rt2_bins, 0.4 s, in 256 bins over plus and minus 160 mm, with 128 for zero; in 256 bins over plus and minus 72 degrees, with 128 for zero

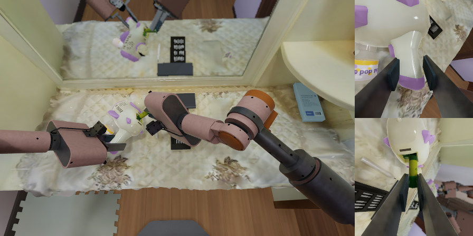R 558 30 117, 51 57 -65, 40 50 76, 13. L 481 129 78, 23 -57 -79, -69 -67 29, 33. Camera 310 -45 591, 43 0 -90, -2 -100 -1

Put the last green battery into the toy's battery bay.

0 124 133 125 128 128 128 255 128 128 128 128 128 128 182
